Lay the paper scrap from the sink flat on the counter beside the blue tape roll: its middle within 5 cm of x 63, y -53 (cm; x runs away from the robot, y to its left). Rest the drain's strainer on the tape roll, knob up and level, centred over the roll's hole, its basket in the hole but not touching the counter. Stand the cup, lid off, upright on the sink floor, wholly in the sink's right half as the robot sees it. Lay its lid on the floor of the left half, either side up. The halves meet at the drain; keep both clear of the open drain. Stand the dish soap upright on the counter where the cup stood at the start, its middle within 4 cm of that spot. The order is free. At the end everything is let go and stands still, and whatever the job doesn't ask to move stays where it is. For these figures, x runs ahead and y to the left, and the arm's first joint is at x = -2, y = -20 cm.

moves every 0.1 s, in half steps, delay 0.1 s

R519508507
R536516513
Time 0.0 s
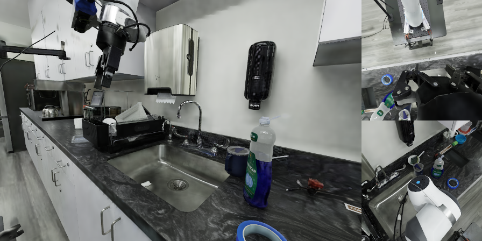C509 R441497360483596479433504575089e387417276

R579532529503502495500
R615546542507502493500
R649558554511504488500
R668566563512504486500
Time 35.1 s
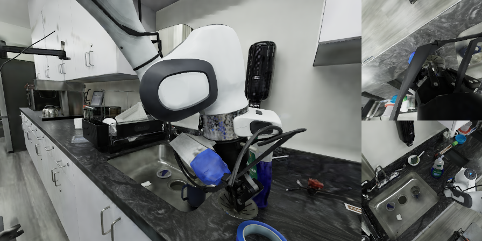C509 R535558326525596510463500593015e428429293

R584530476
R564520495
R551510503
R545502506
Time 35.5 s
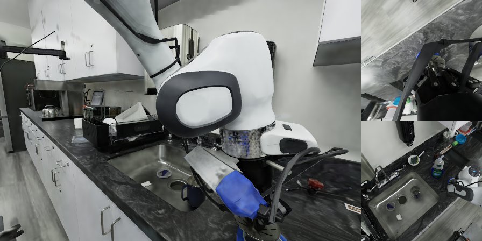C509 R542562321525596510463500593015e434433292

R543498504
R541498502
R540498500
R536500501
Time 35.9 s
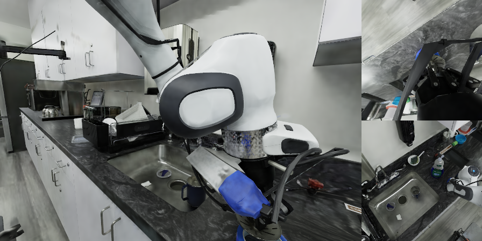C509 R543562321526596510463500593015e435433292

R526502500
R516504500
R506502501
hold
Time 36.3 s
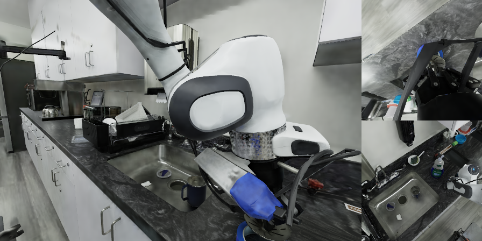C509 R547563321527596510464500593015e437435293

hold
R498496500
R498496500
R496496499
R496498499
R496498499
R494498499
R494498499
R494514497
R493528495
R493536495
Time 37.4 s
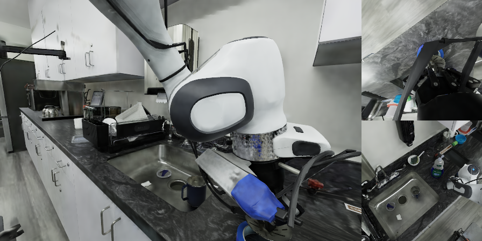C509 R548563321527596510464500593015e438436293

R495540497
R500538498
R502534500
R504530499
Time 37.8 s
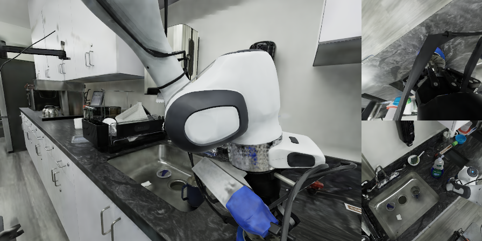C509 R546567321527596510464501593015e439437294

R506528499
R506520499
R506516501
R506510501
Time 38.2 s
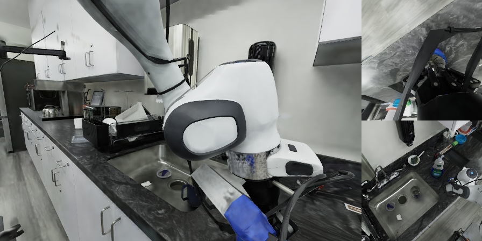C509 R546570320527596510464501593015e440438294

R506508503
R506508501
R506508501
R506506501
R508506501
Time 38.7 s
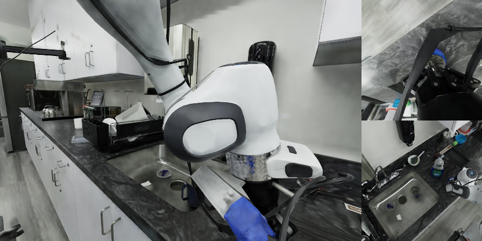C509 R546571321527596510464501593015e441438294

R506502501
R506500501
hold
hold
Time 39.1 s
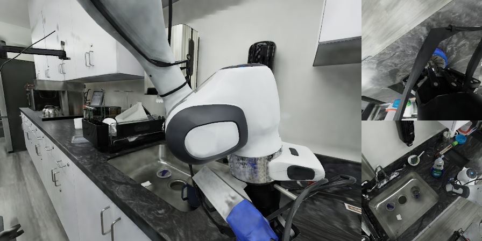C509 R547571320527596510464500593015e442439294

hold
hold
hold
R498500500500500502514
R498500500500500502514
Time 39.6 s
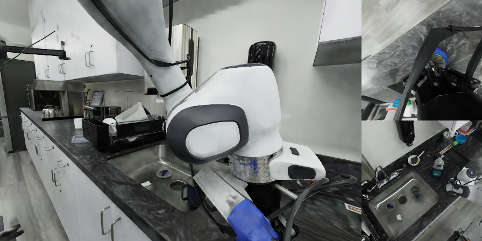C509 R547571321528596510464500593015e442439294

R498500500500500502514
R498502500500500502505
hold
hold
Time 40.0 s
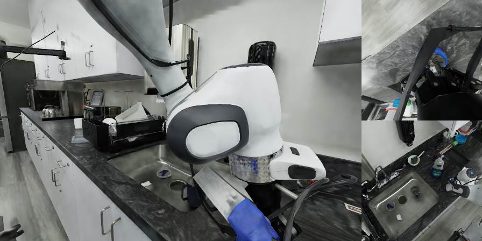C509 R547571321528596510464500593029e442439294

hold
hold
hold
hold
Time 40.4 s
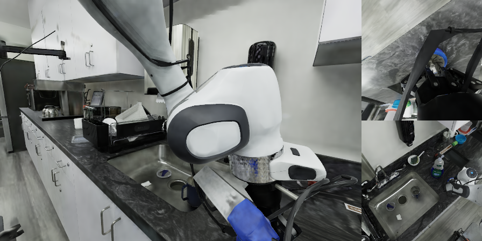C509 R547571321527596510464500593028e442439294

hold
R500480500
R500458500
R489418508500506498500
R476380514499514496500
R455344526499532494500
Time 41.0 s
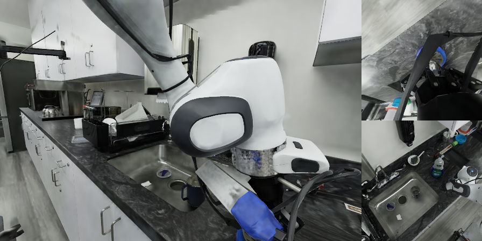C509 R548567322527596511464499593028e439437294

R437324539499546492500
R422324547501558490500
R428370532501548492500
R429380528501552492500
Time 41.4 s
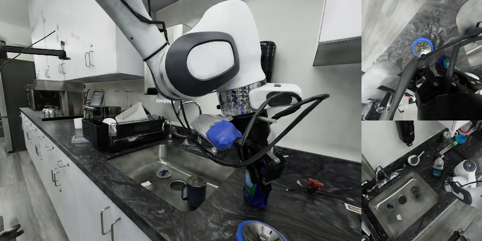C509 R545543330533594505483501599028e426428294

R447424507501540494500
R454408521499552490540
R464432515499540492540
R464400533498554488540
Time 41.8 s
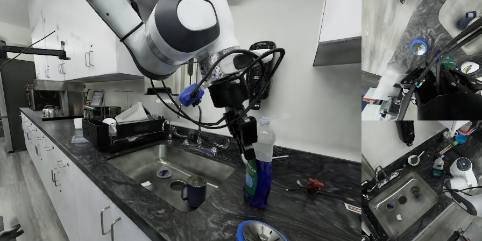C509 R539529335536593498505501600036e416423292

R474374556498564486534
R482350575496576482525
R512352597493578481516
R540366612491576481507
